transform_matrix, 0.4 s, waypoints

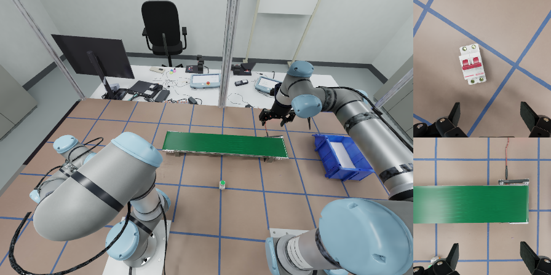R 518 -223 329, 10 -1 -100, 1 -100 1, 88. L 282 636 99, 0 0 -100, 85 53 0, 89. Camera -69 71 933, 62 3 -78, 7 -100 2
right matrix: 0.995 0.010 0.096 0.518 0.010 -1.000 -0.006 -0.223 0.096 0.007 -0.995 0.329; gripper: 0.088
left matrix: -0.535 0.845 0.000 0.282 0.845 0.535 0.004 0.636 0.003 0.002 -1.000 0.099; gripper: 0.089

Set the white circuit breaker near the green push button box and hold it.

left matrix: -0.710 0.705 0.002 0.226 0.705 0.710 -0.001 0.671 -0.002 0.001 -1.000 0.096
